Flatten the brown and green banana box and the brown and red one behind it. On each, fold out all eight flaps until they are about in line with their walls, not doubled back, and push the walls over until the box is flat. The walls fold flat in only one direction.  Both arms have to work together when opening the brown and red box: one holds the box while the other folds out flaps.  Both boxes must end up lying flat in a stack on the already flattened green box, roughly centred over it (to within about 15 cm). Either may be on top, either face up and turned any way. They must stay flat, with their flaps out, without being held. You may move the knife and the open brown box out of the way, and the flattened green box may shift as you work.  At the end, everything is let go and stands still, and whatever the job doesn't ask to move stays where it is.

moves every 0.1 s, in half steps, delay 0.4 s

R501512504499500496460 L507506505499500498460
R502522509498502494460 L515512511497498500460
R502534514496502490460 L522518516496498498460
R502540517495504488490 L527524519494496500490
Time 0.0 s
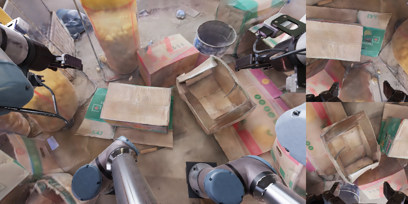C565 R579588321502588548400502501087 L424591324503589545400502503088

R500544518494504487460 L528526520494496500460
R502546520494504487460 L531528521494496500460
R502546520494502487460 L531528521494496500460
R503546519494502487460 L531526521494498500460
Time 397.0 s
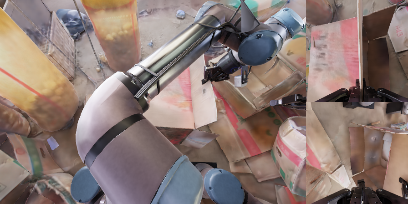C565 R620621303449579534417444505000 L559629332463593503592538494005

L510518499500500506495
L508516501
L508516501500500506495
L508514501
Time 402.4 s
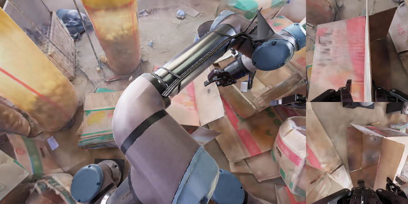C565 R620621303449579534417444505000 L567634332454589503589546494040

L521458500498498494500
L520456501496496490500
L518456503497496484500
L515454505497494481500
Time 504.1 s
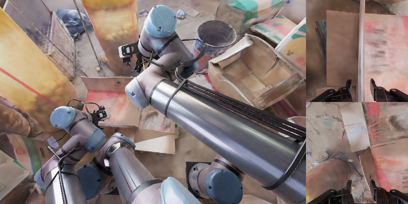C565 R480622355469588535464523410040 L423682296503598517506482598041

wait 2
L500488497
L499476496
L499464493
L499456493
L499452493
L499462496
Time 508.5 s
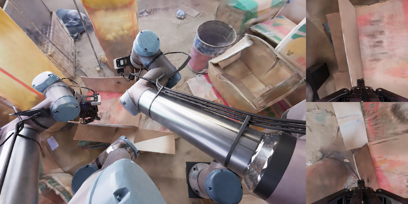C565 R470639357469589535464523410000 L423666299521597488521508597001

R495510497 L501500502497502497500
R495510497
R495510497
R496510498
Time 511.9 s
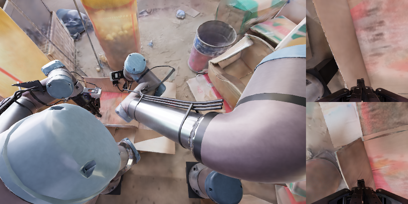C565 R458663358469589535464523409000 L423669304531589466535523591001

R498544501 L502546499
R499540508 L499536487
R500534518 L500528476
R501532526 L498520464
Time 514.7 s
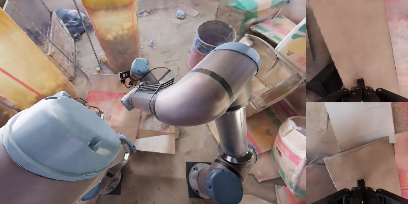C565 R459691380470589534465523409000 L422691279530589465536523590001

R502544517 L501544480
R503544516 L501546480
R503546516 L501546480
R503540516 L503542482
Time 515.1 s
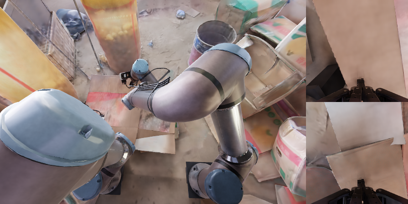C565 R459696383470589534465523409000 L422695276530589465536523590001

R502518509 L502520490
R501496502 L503498500
R500478494 L502478509
R501466489 L502466514
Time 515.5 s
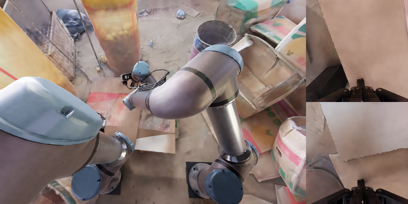C565 R459702384470589534465523409000 L422700274530589465536523590001

R500456484 L500458518
R498454483 L500456518
R498452483 L500454518
R498452483 L500454518
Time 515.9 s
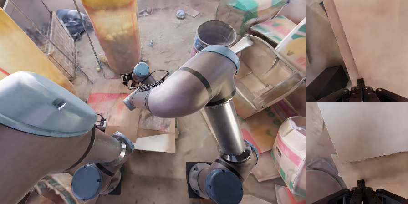C565 R460702384470589535464523409000 L423700274531589465536523590001

R502452485500500500540 L500454521501500502540
R507454483500500500540 L498456523503500500540
R511454485500500500540 L498456525504500502540
R514454485500500500540 L498458525504500502540
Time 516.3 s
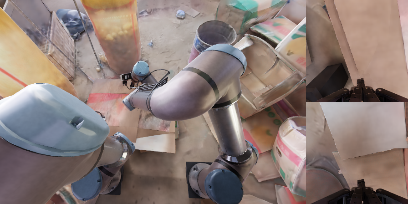C565 R459697382470589535464523409000 L423695276531589465536523590001

R515454484500500500540 L497458527504500502540
R517454486498500501540 L497458527504502502540
R517454486498500501540 L497456527504502502540
R517456486498500501540 L497458527506502500540
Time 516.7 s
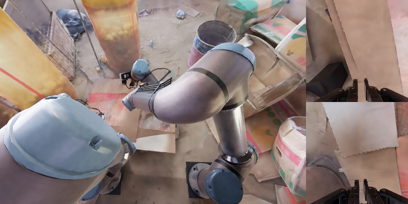C565 R460692380470589534465523409026 L423690279530589466536522591030

R524460487498502501539 L495460528507502502534
R529462491497502500526 L494462529510502502520
R535466491497502500512 L492462531511502504508
R537468491497502500508 L491464532512504505507
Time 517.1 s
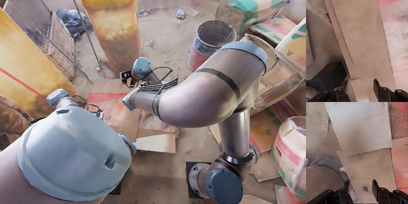C565 R462687378469589534465522409061 L422685282529590467536521591068

R539468493 L491464535512504505500
R539468493496502501500 L491464535512504505500
R540468491 L491464535514504504500
R539468493 L491464535514504504500
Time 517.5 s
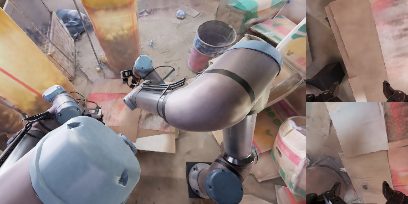C565 R465683376470589533464522409087 L421680286528591471537518591088

R540470491496502501500 L491464535514504504500
R542470493 L491464535514504504500
R542470493494502500500 L491464535512504505500
R542470493 L491464535512504505500
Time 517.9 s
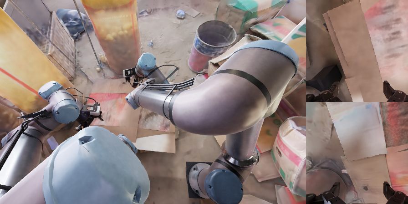C565 R469680375470590532463520409087 L420676290526593476538513592088

R542470493 L491464535512504505500
R542470493496500498500 L489464536512504505500
R542470493 L489464536514504504500
R542470493496500501500 L489466533514504504500
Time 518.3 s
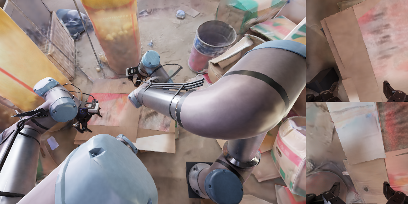C565 R474677374470590531463518409087 L419672294524595481539509592088

R542470493 L489466533514504504500
R540470491496502501500 L491466535514502504500
R540470491 L491464535512502505500
R540470491496502501500 L489464536512502505500
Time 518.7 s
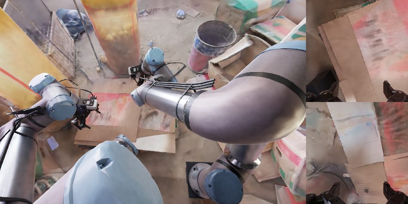C565 R479674373471591529463517409087 L418668298522597485540505591088

R542470493 L489464536512504505500
R542470493496502501500 L489464536512504505500
R542470493 L489464536514504504500
R542470493496502498500 L489464536514504504500
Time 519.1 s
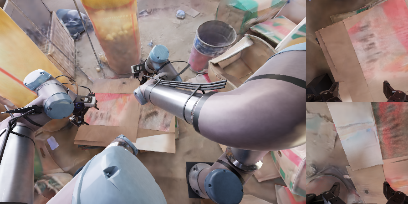C565 R483671372470591528463516409087 L417664302520598491541500591088

R542470493 L489464536514504504500
R542470493496502498500 L489464536514504504500
R540470491 L489464536512504505500
R540470491496502501500 L491464535512504505500
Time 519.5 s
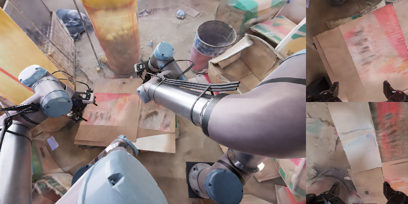C565 R488668371470592526462514409087 L416659307518598496542496591088

R540470491 L491464535512504505500
R542470493496502501500 L491464535514504504500
R542470493 L489464536514504504500
R542470493496500501500 L489464536514504504500
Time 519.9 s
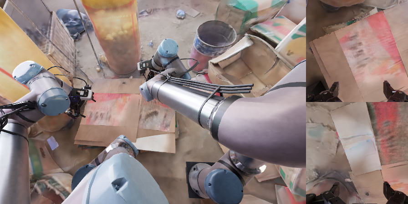C565 R493665370471592525461513409087 L414655311516599501544492590088

R540470491 L489464536512504505500
R540470491494500500500 L489464536512504505500
R540470491 L489464536512504505500
R542470493 L489464536512504505500
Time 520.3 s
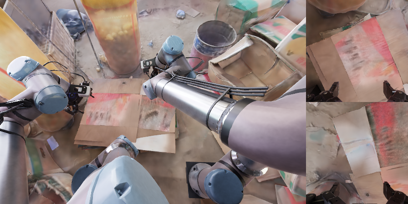C565 R497662369471593524461511409087 L413651315515599506545488588088

R542468493497502500500 L489462536514504504500
R540468494 L489462536514504504500
R540468494496502501500 L489462536514504504500
R540468494 L489464533514502504500
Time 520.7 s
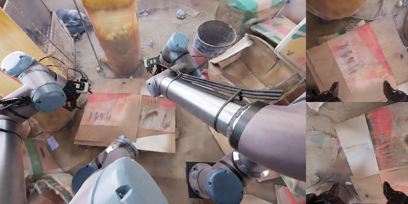C565 R502659368471593521461509408087 L412647319513599511547484587088

R542468493 L491472526511502504500
R540466494496502501500 L495482518507502502500
R542466493 L496490511
R542466493 L497494505
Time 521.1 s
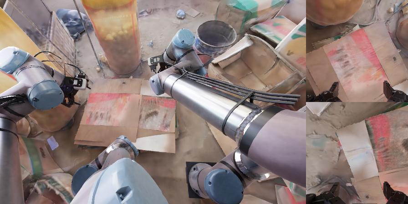C565 R507656367472594520461508408087 L411643323512598516548480585088

R542466493497502500500 L498496501
R542466493 L498498501
R542466493496502501500
R537468494
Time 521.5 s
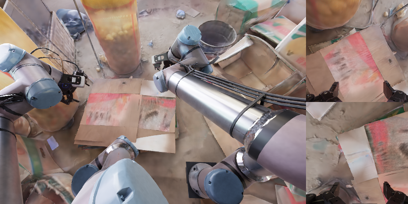C565 R511653366472594519460506409087 L410640325511598519549478584088

R537468494
R539468493497502500500
R540468494
R542468493497502500500
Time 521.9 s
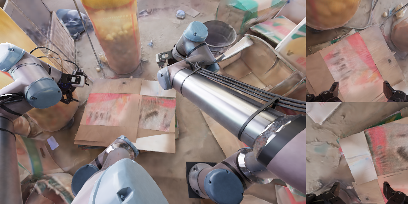C565 R516650364472594517459505409087 L410640326511598519549478584088

R542466493496502501500
R542466493
R542466493496502501500
R537468494
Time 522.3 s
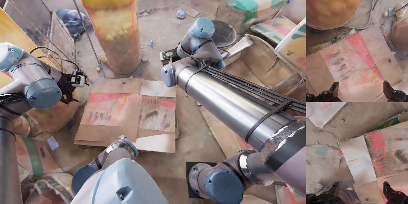C565 R521647363472595516459503409087 L410640326511598519549478584088

R536470495
R533472495497500500500
R530474495
R529476496
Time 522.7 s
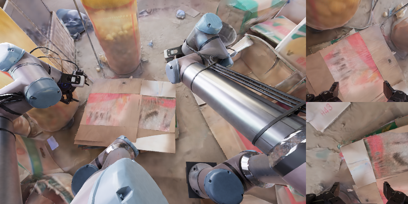C565 R525643362472595514458501409087 L410640326511598519549478584088

R526476496497502500500
R524478497
R521480497
R521480497
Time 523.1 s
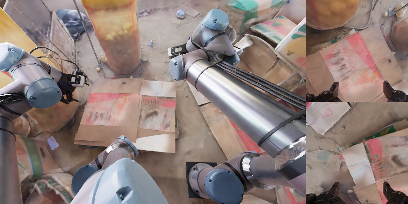C565 R529641362472595513458500409087 L410640326511598519549478584088

R519482497
R517484498
R514484498
R514486498
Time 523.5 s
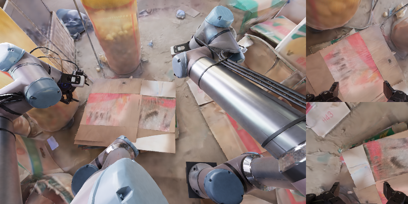C565 R532639361473595512458499409087 L410640326511598519549478584088

R513486499
R513486499498500501500
R510486499
R510488499
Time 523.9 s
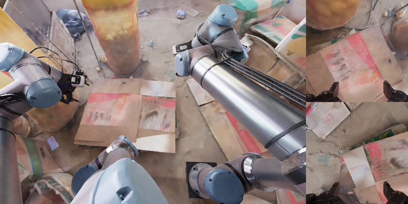C565 R533638361473595512458499409087 L410640326511598519549478584088

R508488501
R508488501
R508488501
R508488501
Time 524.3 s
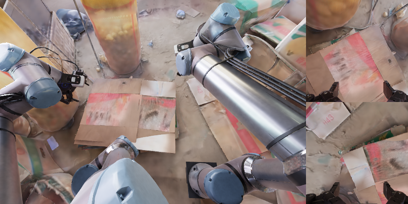C565 R535637360473595511458499409087 L410640326511598519549478584088

R508488501
R508488501
R508488501
R510488499
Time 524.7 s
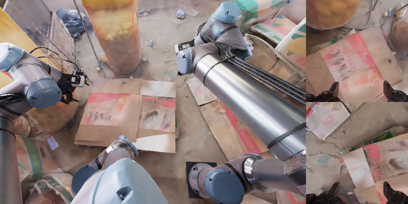C565 R535637360472596511458498409087 L410640326511598519549478584088

R507490499
R506490500
R504492502
R503492500
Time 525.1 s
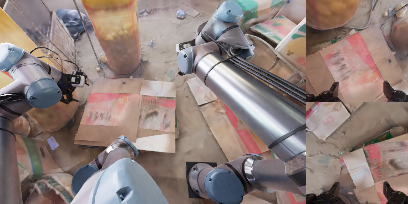C565 R536636360472596511458498409087 L410640326511598519549478584088

R503492500
R503494500
R501496502
hold
hold
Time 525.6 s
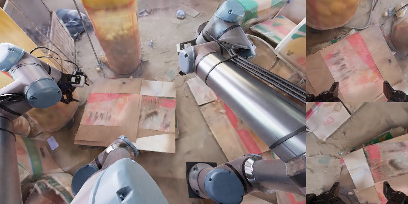C565 R537636360472595511458498409087 L410640326511598519549478584088

hold
hold
hold
hold
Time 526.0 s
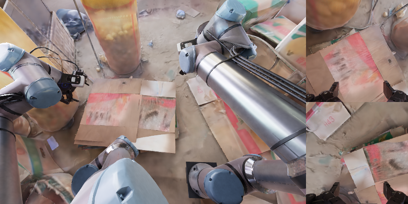C565 R537635360472595512458499409087 L410640326511598519549478584088

hold
hold
hold
hold
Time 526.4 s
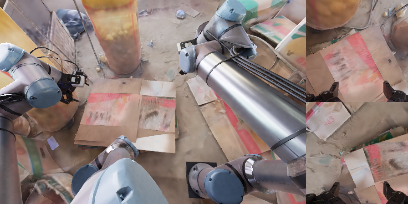C565 R537635360472595512458499409087 L410640326511598519549478584088

hold
hold
hold
hold
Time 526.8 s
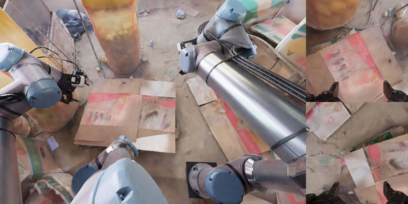C565 R537635360472595512458499409087 L410640326511598519549478584088

hold
hold
hold
hold
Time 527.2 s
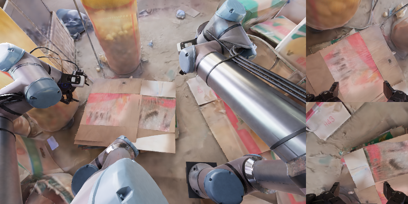C565 R537635360472595512458499409087 L410640326511598519549478584088

done
